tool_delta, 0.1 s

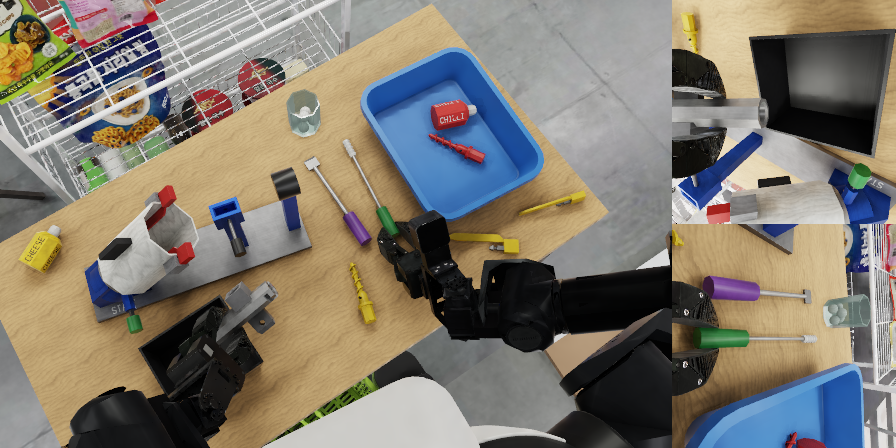R 97 1064 373, -33 63 71, 91 0 42, 20. L -155 935 183, 6 78 62, -64 -45 62, 28. Camera 1077, 0 94 34, 100 0 0

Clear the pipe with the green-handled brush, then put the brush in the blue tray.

R507500493500500500480 L500500500500500500472
